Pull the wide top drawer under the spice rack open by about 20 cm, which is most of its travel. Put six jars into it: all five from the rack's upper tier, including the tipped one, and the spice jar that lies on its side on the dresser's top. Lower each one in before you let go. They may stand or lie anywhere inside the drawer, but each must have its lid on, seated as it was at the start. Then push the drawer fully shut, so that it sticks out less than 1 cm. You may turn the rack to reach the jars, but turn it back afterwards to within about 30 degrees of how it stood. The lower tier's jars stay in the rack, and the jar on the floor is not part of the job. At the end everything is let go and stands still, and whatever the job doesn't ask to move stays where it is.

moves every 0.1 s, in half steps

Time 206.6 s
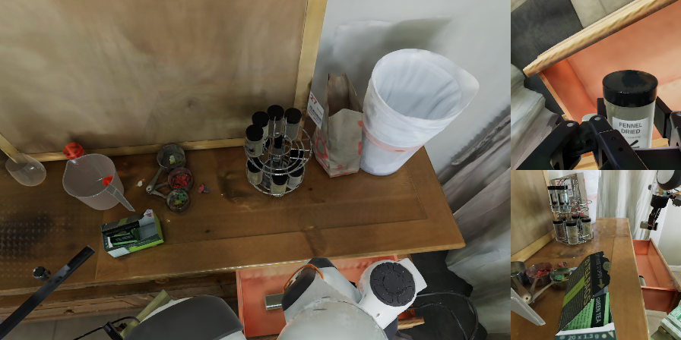C561 R574726278522597509408518535043e496580235

R510684524502514499490
R505686543502508501490
R508684554
R510672555
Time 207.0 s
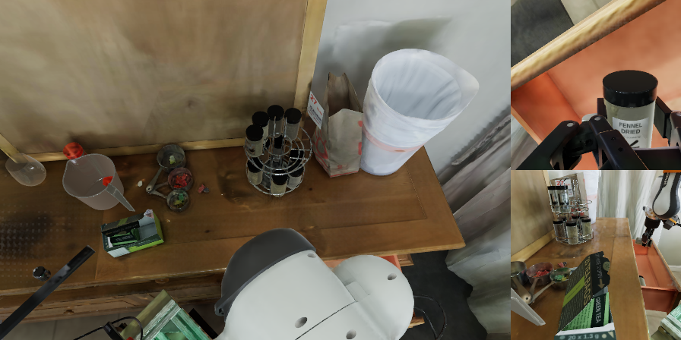C561 R572751283521597508409517539043e514593254

R511662551
R513642543
R512624539
R509598534
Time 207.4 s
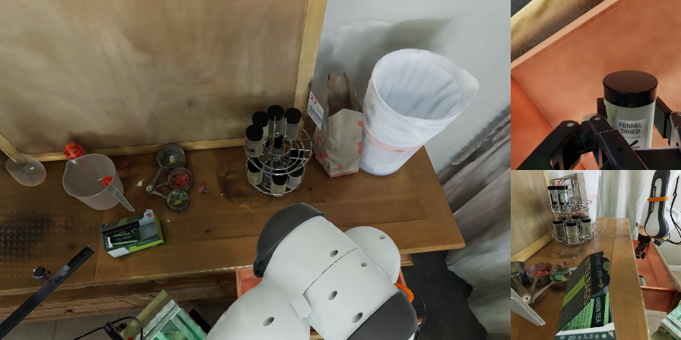C561 R573769288521597507409517538043e524609268

R506578531
R503558526504504499490
R501544521504506499490
R500532516504506499490
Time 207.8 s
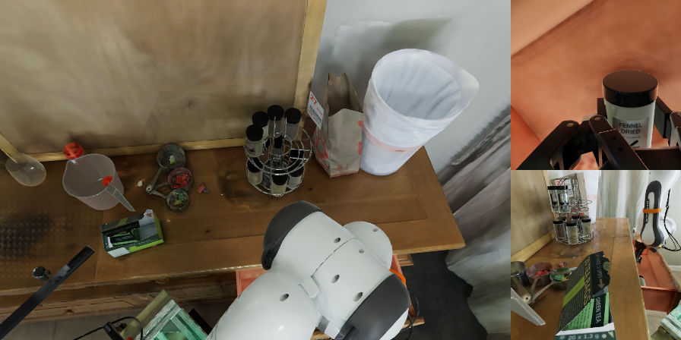C561 R574780291522597507409518537043e527620274

R498524514504506499490
R496518514504506499490
R494514513504506499490
R493508511504506499490
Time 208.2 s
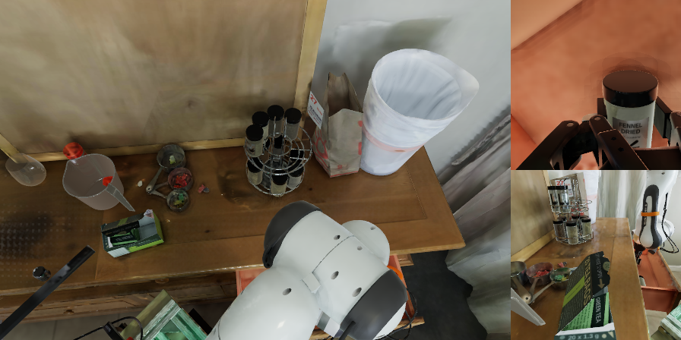C561 R574783291522597507409518537043e527622276

R494506509504504499490
R492504506504504499515
R495502505504506499515
R495502505504506499515
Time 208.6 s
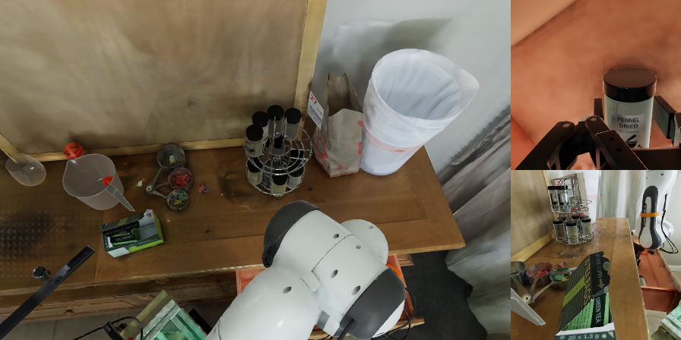C561 R574783292522597507409518538053e527623276

R493502504504504499509
R491502502
R492500498
R495498495
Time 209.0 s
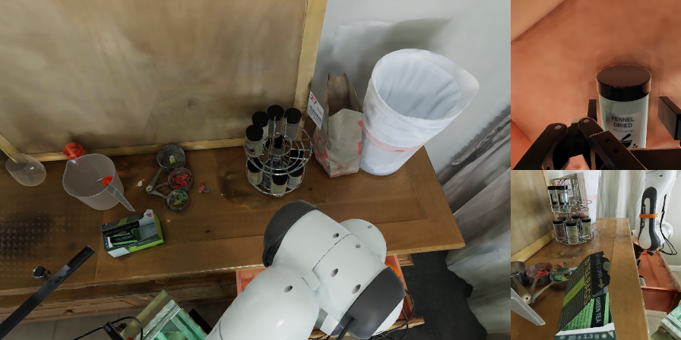C561 R574784293523597508410518540058e527624277

R497496495
R499496496
R499496498
R501496498
R501496498
R501496498
R501496498
R501496498
R502496499
R502496501
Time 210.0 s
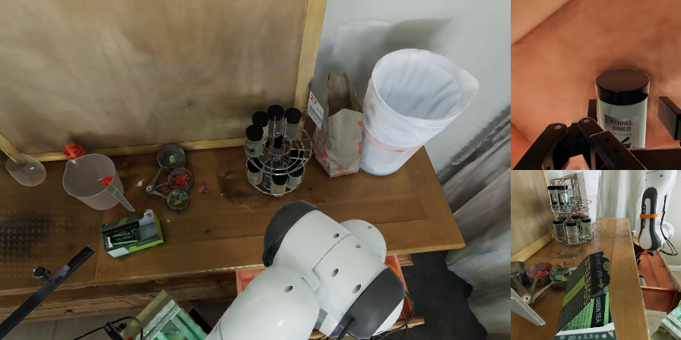C561 R573784292523597508410518540058e527624277

R500496500
hold
hold
hold
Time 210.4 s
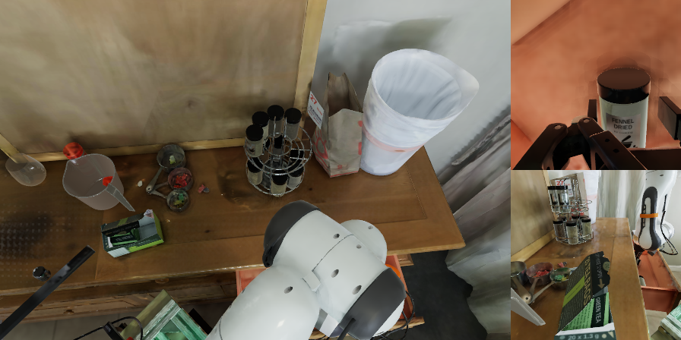C561 R573783292523597509410518540058e527623276

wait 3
R500472492
R503442482
R504400470
R503366457
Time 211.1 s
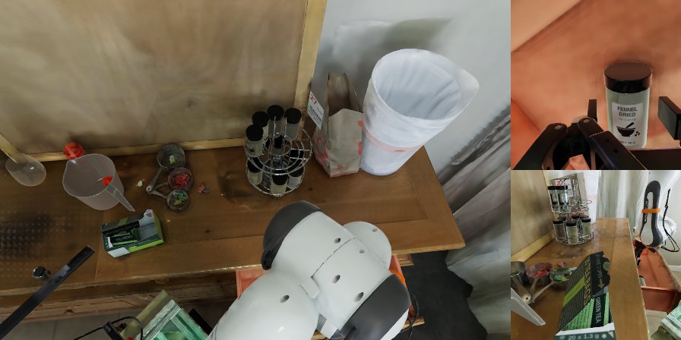C561 R574776291524597510410518540058e526616272

R499344452
R493330450496502505500
R485322463496504507500
R478318473496508507500
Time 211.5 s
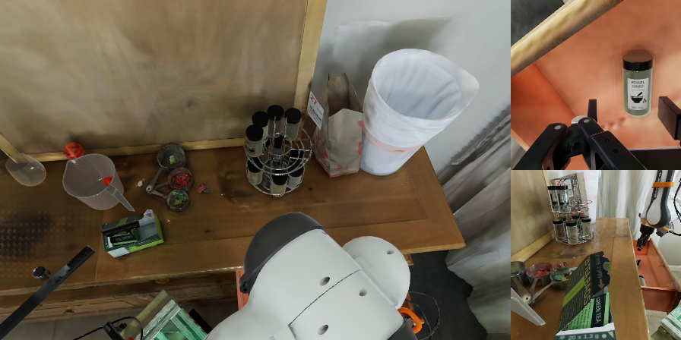C561 R576754286523597509411517542058e517597258

R470316496496512507500
R462316517498516508500
R454320541497522510500
R448326562499528512500
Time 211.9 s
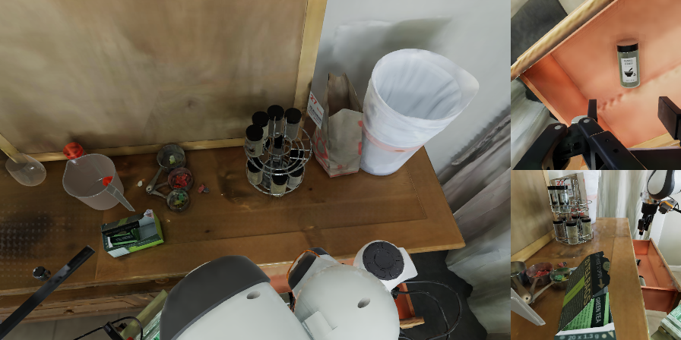C561 R572728288520598506413515547058e499582240

R443332580499534512500
R449336590499538512500
R456340594499538512500
R460342595497540512500
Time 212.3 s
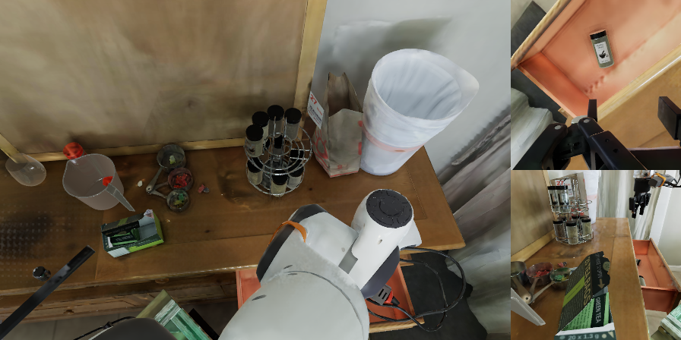C561 R565706299515599503419510558058e485577229

R463348600497540512500
R461350605496542514500
R458360615496542514500
R458366623496542514500
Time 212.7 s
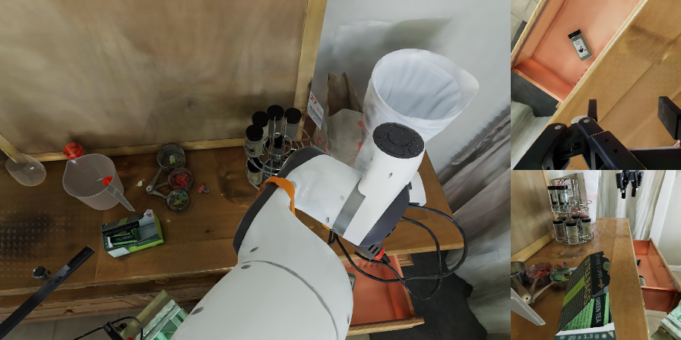C561 R556680314509600501431505572058e480576226

R455378635494544513500
R455388643494544515500
R453406657494544515500
R453420665493544517500
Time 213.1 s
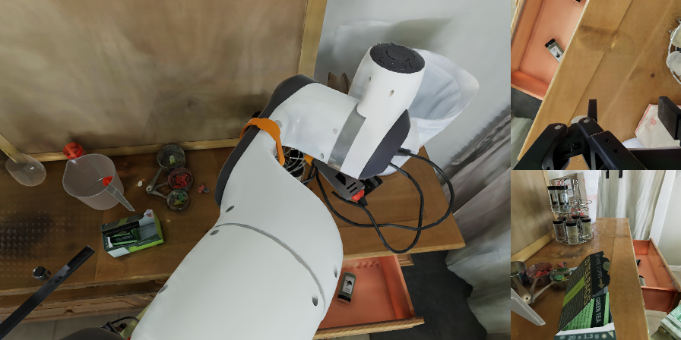C561 R546661331503600500445501583058e481577232

R452436676491546516500
R451446681491546516500
R449458687491544516500
R446468691489544516500
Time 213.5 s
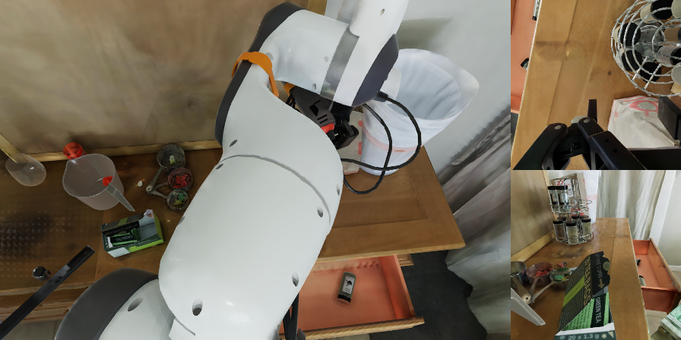C561 R535650354495600500460498592058e488580246

R447486687490542514500
R448500685490542514500
R464536641491532510500
R479566600492524506500
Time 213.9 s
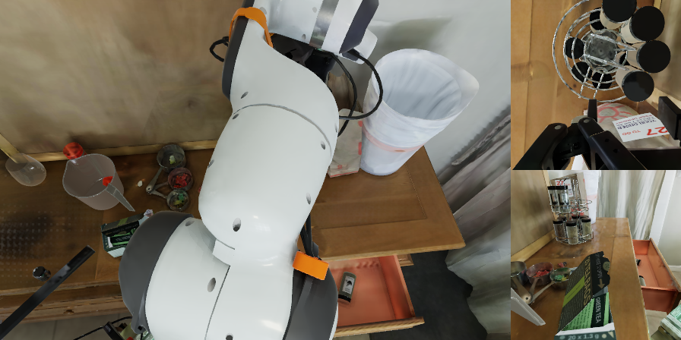C561 R526649375489599499474498596058e493589263

R496562561493518504500
R503542536495516503500
R505518528498514499500
R504508524498512499500
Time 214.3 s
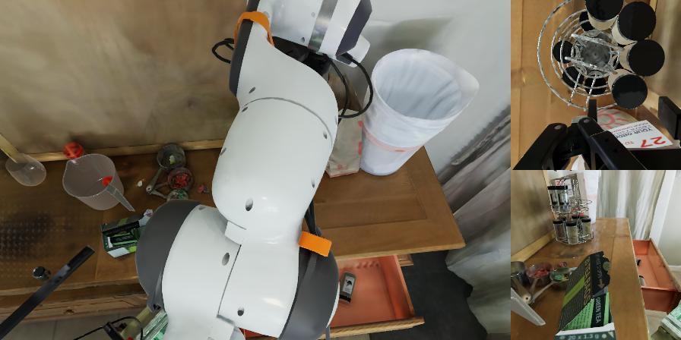C561 R526654378487599497476499597058e495592268

R504508524498512499500
R502512521498512499500
R502514517498508499500
R501514513496506499500
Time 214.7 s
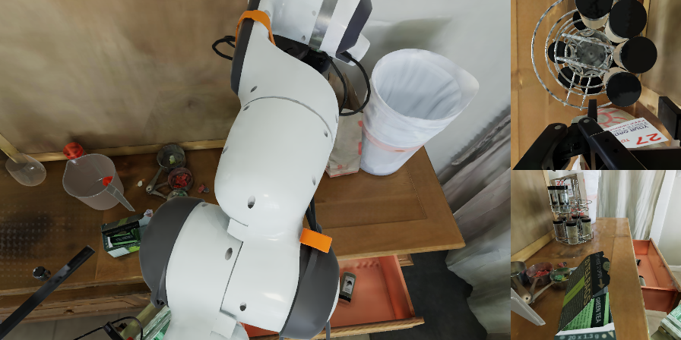C561 R526655381487599498480499598058e496594270

R502508509
R503502503
R503496497
R504494493
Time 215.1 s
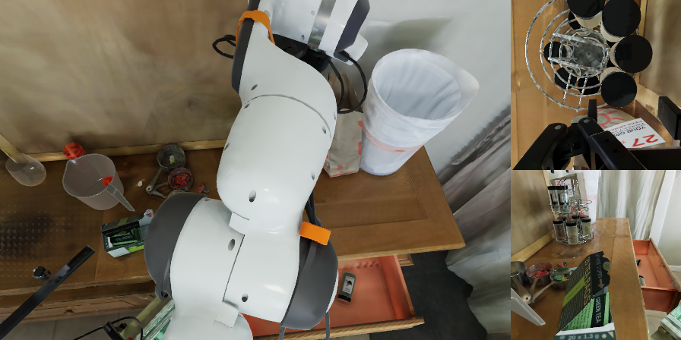C561 R526656382487599497481500598058e496595272

R502496492
R502498494
R500500494
R499500496
R499500496
R501500496
R501500496
R499526498
R494552500
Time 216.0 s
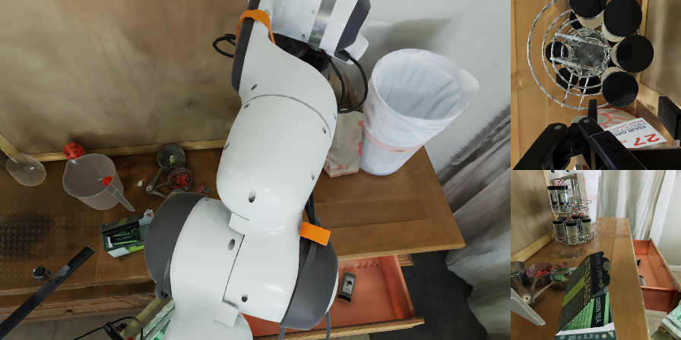C561 R526656381487599497481501598058e496595272

R491574502
R491588504
R493580502
R494568498
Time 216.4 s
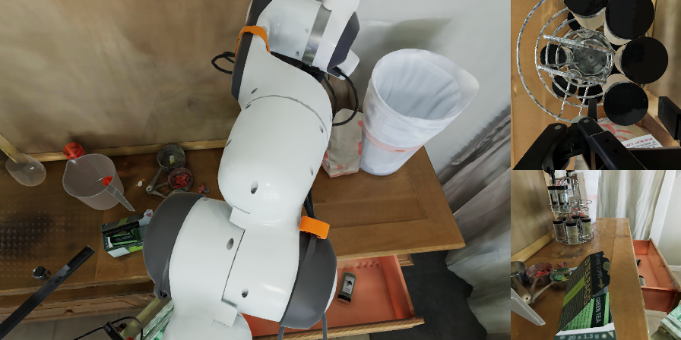C561 R524668381487599495481502598058e496595272

R496542499505498497460
R498522499507498498460
R500506500507498498460
R500500500507498498460
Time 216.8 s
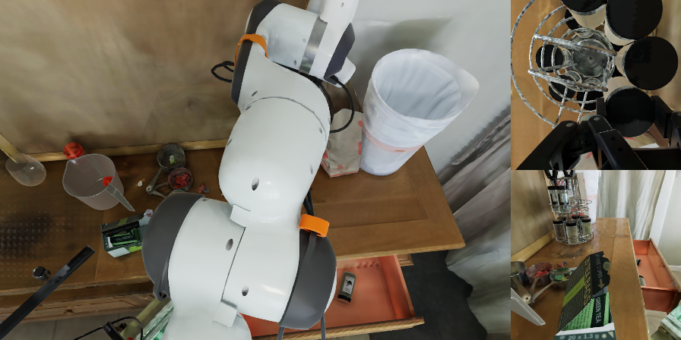C561 R524671381487599495481502598045e495595271

R500500500505498497460
R500500500505498497460
hold
hold
